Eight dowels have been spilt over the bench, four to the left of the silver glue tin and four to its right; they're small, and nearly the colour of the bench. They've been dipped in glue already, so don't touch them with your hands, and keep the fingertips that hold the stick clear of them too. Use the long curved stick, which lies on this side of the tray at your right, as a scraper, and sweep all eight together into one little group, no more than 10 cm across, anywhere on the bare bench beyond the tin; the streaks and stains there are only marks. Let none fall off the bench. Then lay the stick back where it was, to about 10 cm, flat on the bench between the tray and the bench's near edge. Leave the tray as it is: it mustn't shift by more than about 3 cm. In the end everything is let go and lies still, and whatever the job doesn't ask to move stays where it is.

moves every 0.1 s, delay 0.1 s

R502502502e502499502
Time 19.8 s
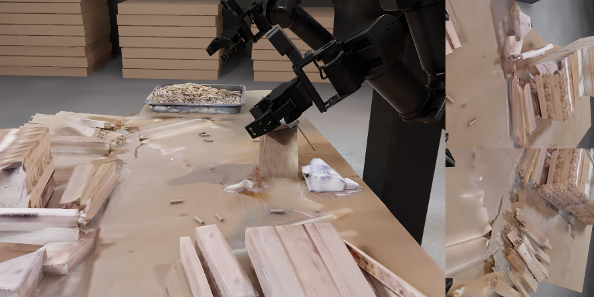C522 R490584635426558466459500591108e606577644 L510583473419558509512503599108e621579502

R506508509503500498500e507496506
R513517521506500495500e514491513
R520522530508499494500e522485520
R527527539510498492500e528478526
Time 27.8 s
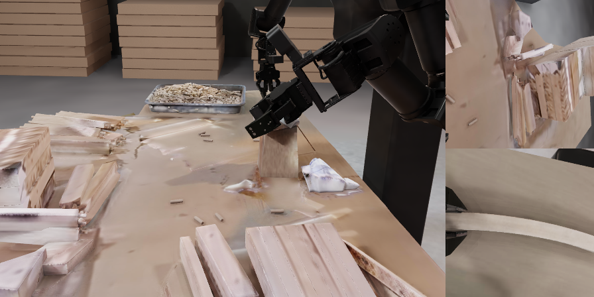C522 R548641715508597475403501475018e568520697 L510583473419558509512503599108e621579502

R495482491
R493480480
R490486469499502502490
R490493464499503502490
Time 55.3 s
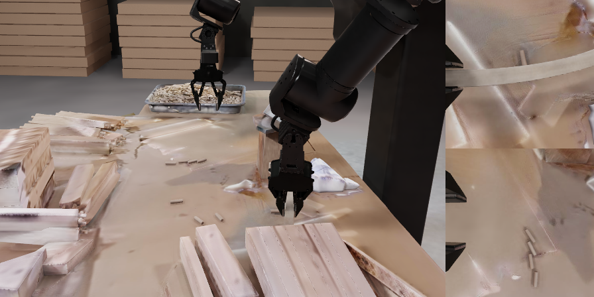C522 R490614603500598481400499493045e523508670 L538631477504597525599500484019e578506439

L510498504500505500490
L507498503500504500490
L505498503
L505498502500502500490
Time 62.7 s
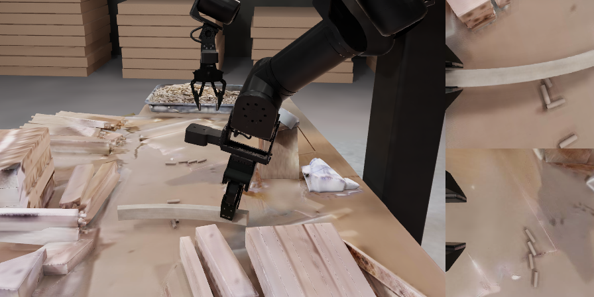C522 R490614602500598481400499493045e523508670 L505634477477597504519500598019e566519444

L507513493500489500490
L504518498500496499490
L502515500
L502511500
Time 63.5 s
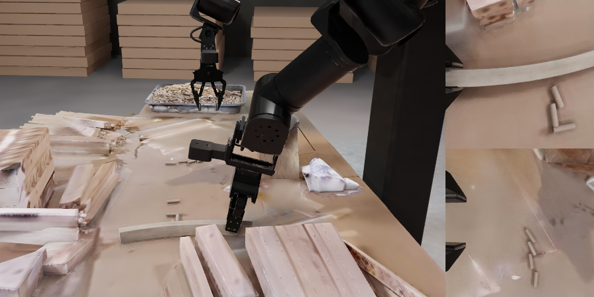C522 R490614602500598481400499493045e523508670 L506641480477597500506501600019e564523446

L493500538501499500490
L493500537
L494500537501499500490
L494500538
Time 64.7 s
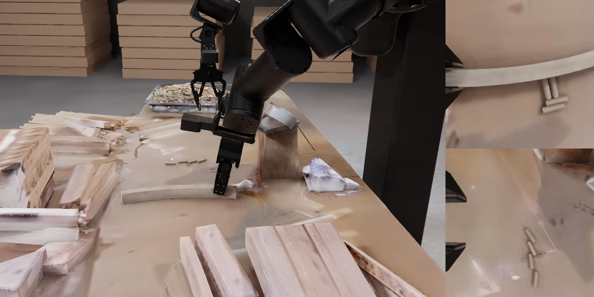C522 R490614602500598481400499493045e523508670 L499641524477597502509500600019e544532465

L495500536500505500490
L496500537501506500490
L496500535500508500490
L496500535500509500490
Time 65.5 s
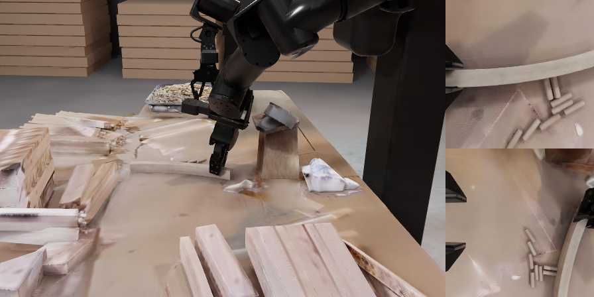C522 R490614602500598481400499493045e523508670 L497641553480598508536500593019e532534484

L497494504500505501490
L497488496
L497476486
L497465481
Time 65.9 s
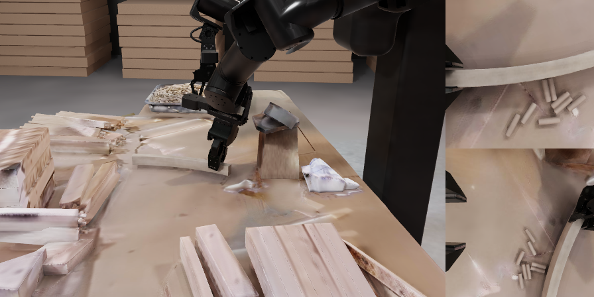C522 R490614602500598481400499493045e523508670 L497637551480598509540500591019e531531484

L495475489
L496490498
L501498502
hold
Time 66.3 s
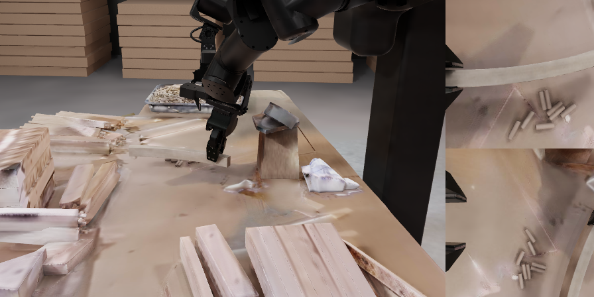C522 R490614602500598481400499493045e523508670 L496630548479597509540500592019e532526480

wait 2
L498500500500507500490
L497501499500515500490
L495502497500518501490
L495502496499518500490
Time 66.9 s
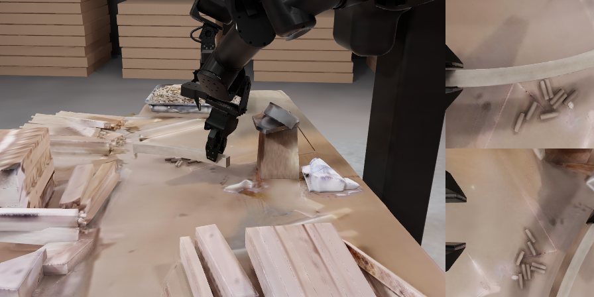C522 R490614602500598481400499493045e523508670 L495631549481597514556499583019e531524481

L496502496499517500490
L495501497500517501490
L497502496499518500490
L497503497499518500490
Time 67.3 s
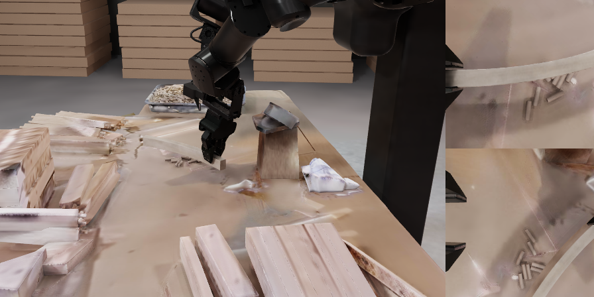C522 R490614602500598481400499493045e523508670 L494631548485597518576500565019e529520484

L496502497500518500490
L496503495499517500490
L496502496499517501490
L497502497500518500490
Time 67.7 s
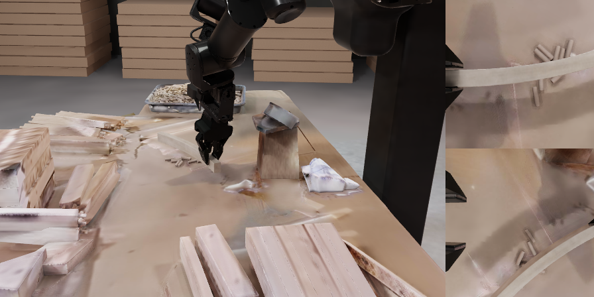C522 R490614602500598481400499493045e523508670 L492632547490597521591500542019e527517486

L498502497500518500490
L497503497499517500490
L497503497499517500490
L496502496500518500490e500502500
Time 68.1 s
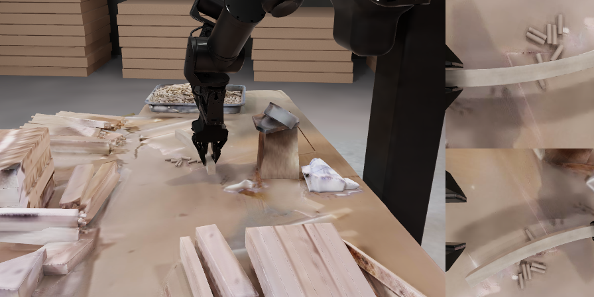C522 R490614602500598481400499493045e523508670 L492633546496597523599500517019e526516488

R503505496499501500505 L497502495500518500490e501504498
R505510492499502499505 L498504497500517500490
R512519487498503499500 L499504498500517500490
R514525483496504500500 L498504496499517500490
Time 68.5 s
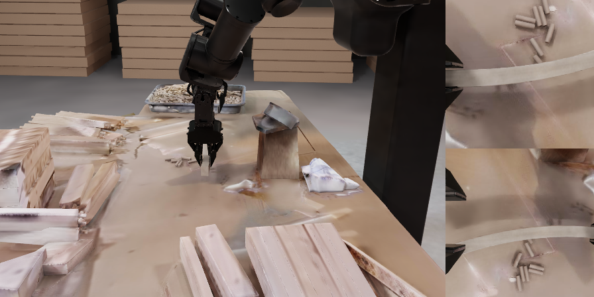C522 R491618599499598479400498496050e523511669 L491634546502597523599500490019e526516489

R518530483496504499500 L497505495499517500490
R516531484497504499500 L497508496499518500490e501511501
R512533488498502498500 L498515497499511499490e503519500
R509535492498501498500 L502521500501503499490
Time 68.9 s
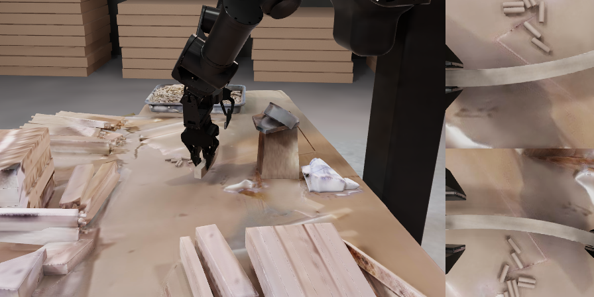C522 R497630593499597474400499501050e522520666 L488636544507598521595500467019e526518490

R504531497 L503517501
R504527500 L502512501
R502520501 L501506500
R503514501 L502503500
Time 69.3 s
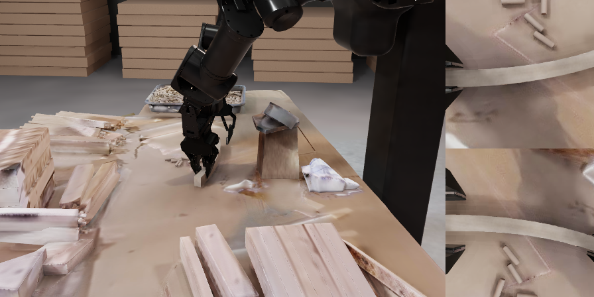C522 R498640592499596473400500502050e521526663 L489641544507597522594501467019e527523491

R501507500501500500460 L502502500500500499528e503507496
R501504500501500500460 L502502500500500499528e503507496
R501502500500500500462 L503502500500499499523
R502501501500500500481 L502502500500500500507
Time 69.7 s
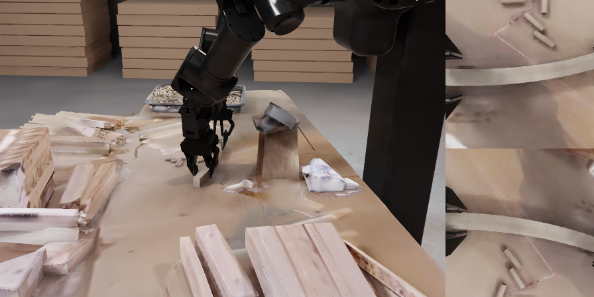C522 R498641592499596474400500502018e521527662 L489641544507597521594500467044e527524490

R502501501500500500483 L502502500
R502502500500500500483 L502502500
R501502500500500500483 L502502500
L502502500
R501500500 L501487498
R500500500502500500490 L501472496
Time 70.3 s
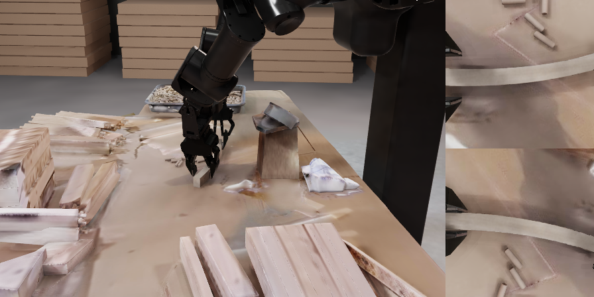C522 R498641592499596474400499502018e521527662 L490640544508597522594500467045e527522489

R499499500 L497465495
R493499501 L489471492
R487499502 L482478488
R477500504 L479480486500497500500
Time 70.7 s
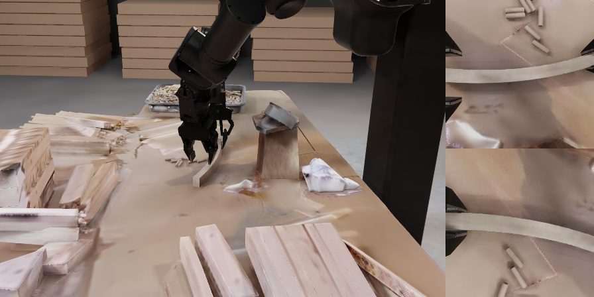C522 R496641593499597475400500502018e521527661 L486628541508597522594500467045e528515484

R471500504 L479479486501494500500e504495489
R471499504 L483473488502490500500e506491485
R473499504 L486469489502487500500
R479500502 L490471494502490500500
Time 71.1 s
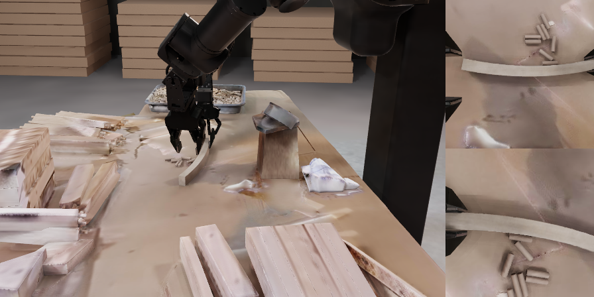C522 R486641595500597475400500502018e519527659 L479617536505597525598500480045e529512480

R482500502501500501490 L494485497501495500500
R484500502 L499497499
R492494501
R501488500
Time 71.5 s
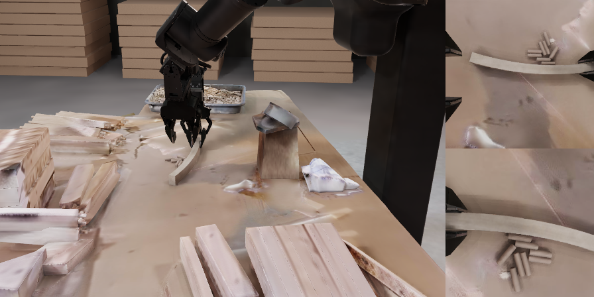C522 R480641596499597477400500502018e519526657 L477613535504597526599500484045e530509478

R506484496
R505484496
R504486497
R503489498
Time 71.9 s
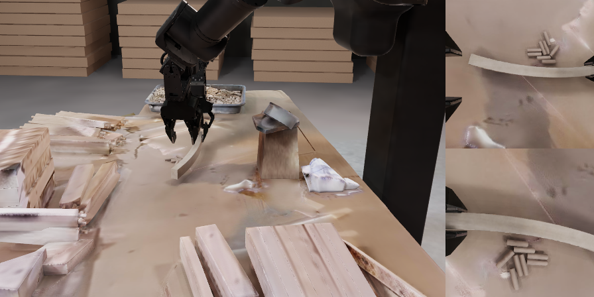C522 R483635596499597477400500502018e519524660 L477613535504597526599500484045e530509478

R502491497
R501493498
R501493498
R502494498
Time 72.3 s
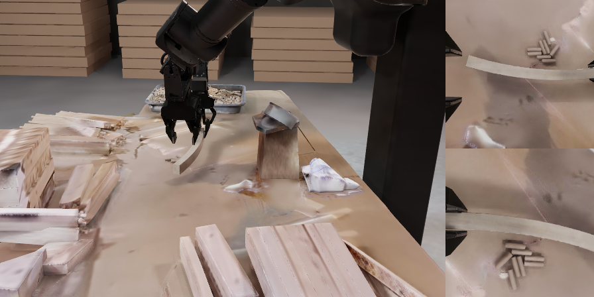C522 R484633596499597477400500502018e519522661 L478613535504597526599500484045e530509478

R502494498
R501494498
R500495498
R499497498
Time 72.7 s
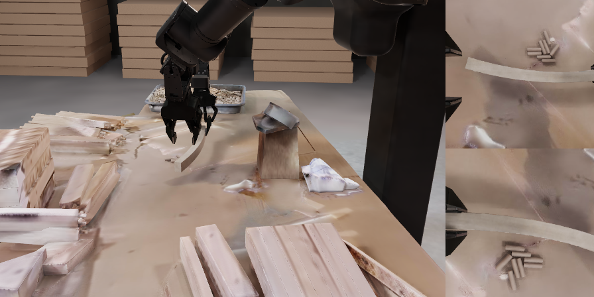C522 R485631595499597477400500502018e520521662 L478613535504597526599500484045e530509478

hold
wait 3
R507498511499499500490
R515498523
R521500531500499499490
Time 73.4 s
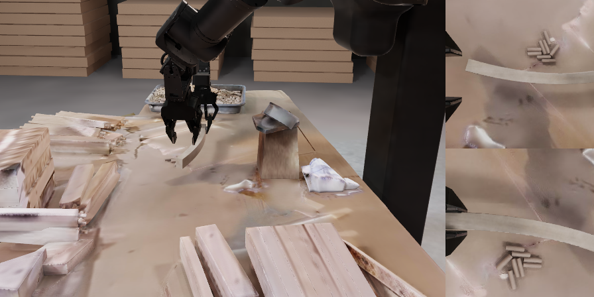C522 R487630599499597475400499501018e522520666 L477613535504597526599500484045e530509478

R522499529500498499490
R521498528
R521499528500498500490
R521499528
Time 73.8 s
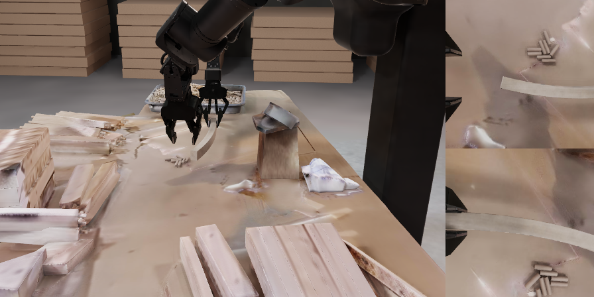C522 R495629611499597475400499499018e530517676 L477613535504597526599500484045e530509478

R522499529501498499490
R521498529
R521498528500498499490
R521499528
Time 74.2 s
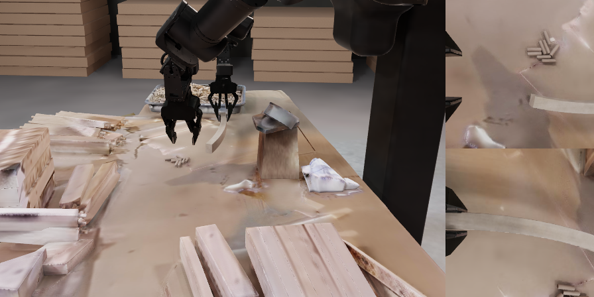C522 R503628623500597476400499496018e541515685 L477613535504597526599500484045e530509478

R521499528500498500490
R522499528
R522499528500499499490
R521499529500498499490
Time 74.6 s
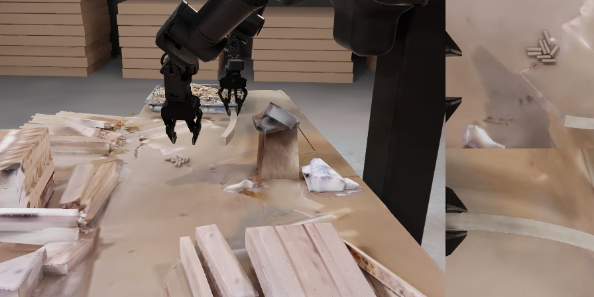C522 R511628634501597476400499493018e554514693 L477613535504597526599500484045e530509478

R520499529
R521499528500499499490
R521499528
R520499529500499500490
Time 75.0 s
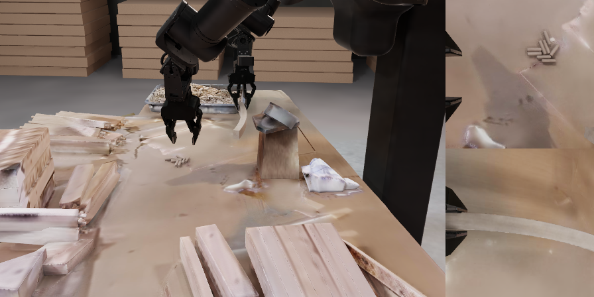C522 R519627646502597476401499490018e569514698 L477613535504597526599500484045e530509478

R520500530500499500490
R520500530500499499490
R519500531
R518500532500499499490
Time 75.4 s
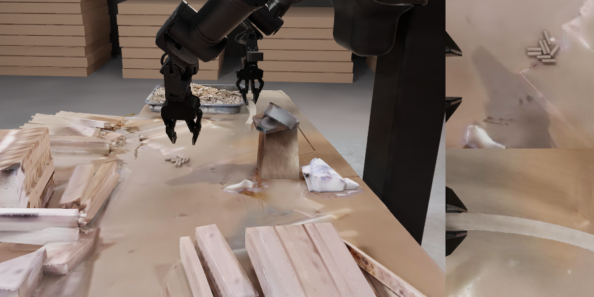C522 R526626658502597475401499487018e582513699 L477613535504597526599500484045e530509478

R519500532500498499490
R517501533
R517501533501499500490
R517501533
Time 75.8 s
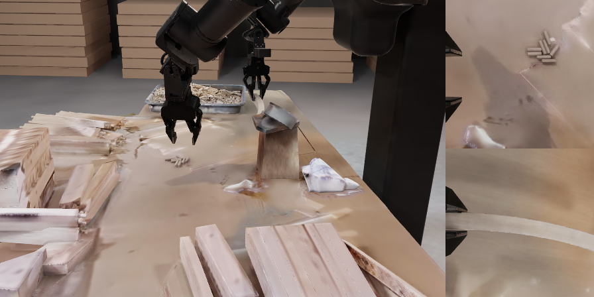C522 R533626670503597475401499484018e591512699 L477613535504597526599500484045e530509478

R517501533501499499490
R516501534501498499490
R515501534
R513502535501499499490
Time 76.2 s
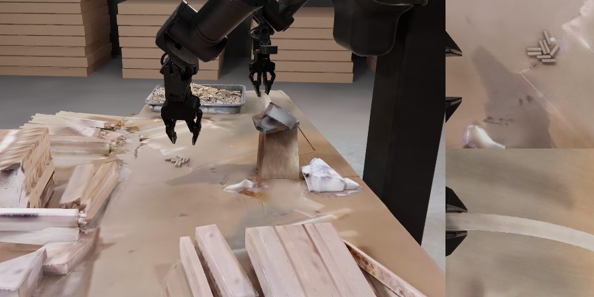C522 R539626683503597475402499482018e595511699 L477613535504597526599500484045e530509478

R512502535501498499490
R510503535
R510503535500499500490
R511504535500498499490
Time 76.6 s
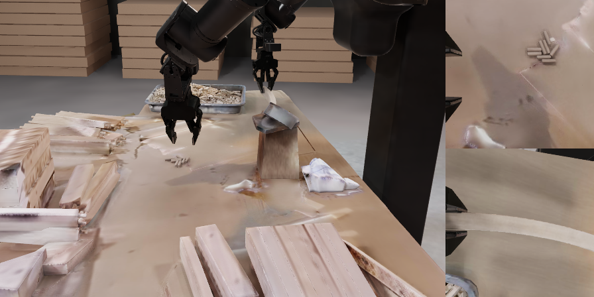C522 R542626697503597475402498479018e593511699 L478613535504597526599500484045e530509478

R512505536
R510509534501498499490
R511514533
R509522524
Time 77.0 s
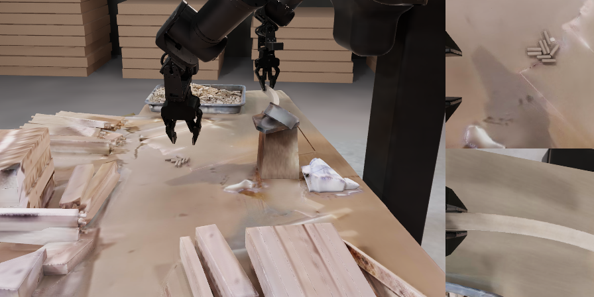C522 R545629710503597475403497476018e584513699 L478613535504597526599500484045e530509478

R508527518
R509526510501498497490
R511523508502498496490
R510517505501499497490
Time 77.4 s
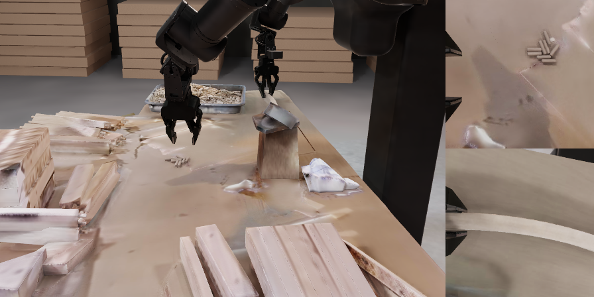C522 R545639714503597476403497476018e569517698 L478613535504597526599500484045e530509478

R510511504
R509506504501499498529
R505502502500500498529
R503501501500500499523
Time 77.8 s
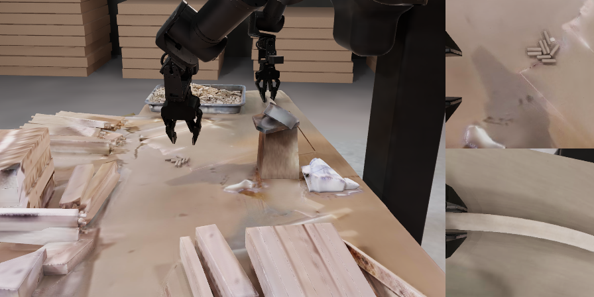C522 R546641715504597476403498476040e564520696 L478613535504597526599500484045e530509478

R504501502501499499506
R504501501
hold
hold
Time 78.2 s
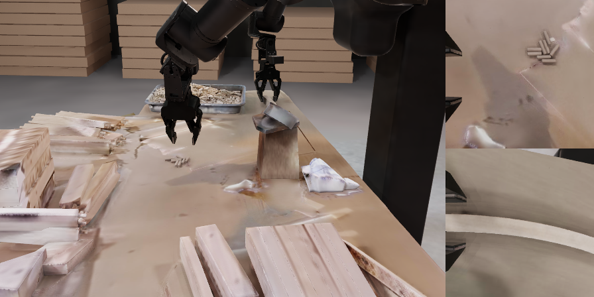C522 R547642715505597476403499476045e565519696 L478613535504597526599500484045e530509478

R501494500
R501487499
R495472495
R492461492
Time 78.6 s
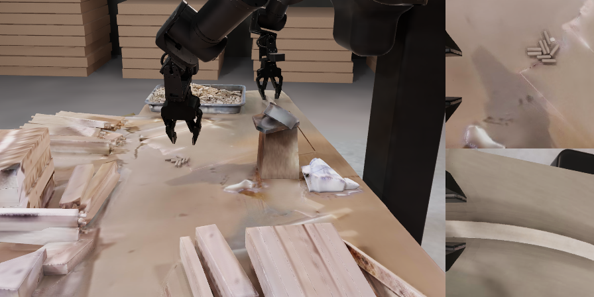C522 R550636715510597478404504474045e574516698 L478613535504597526599500484045e530509478

R484451490498502505500
R484445490499502504500
R489466495500501503500
R494489498
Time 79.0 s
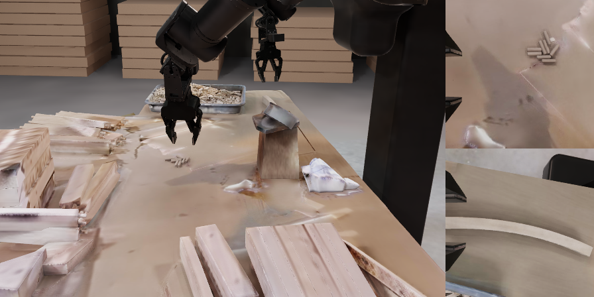C522 R545618712505597476403500476045e593512699 L478613535504597526599500484045e530509478

hold
R502501500
R502501500
R502501500
R502501501
R502501501
R502501501
R502501500
R502501500
R502501500
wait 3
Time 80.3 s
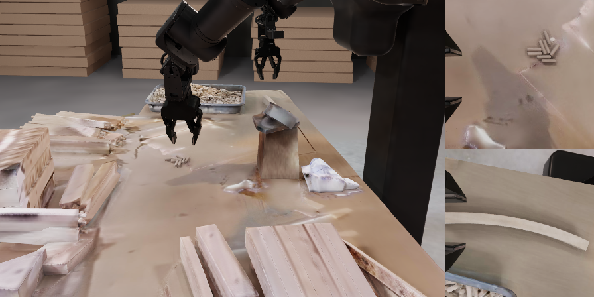C522 R545618712506597476403500476045e594511699 L478613535504597526599500484045e530509478

hold
hold
hold
hold
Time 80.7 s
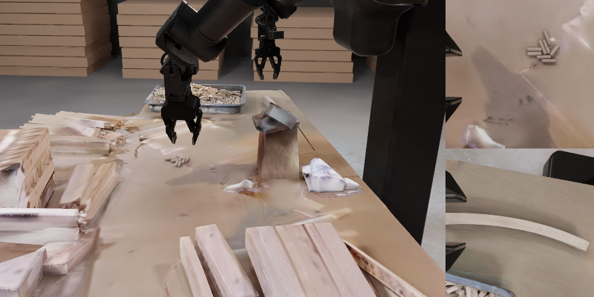C522 R546618712506597476403500476045e595511699 L478613535504597526599500484045e530509478

hold
hold
hold
hold
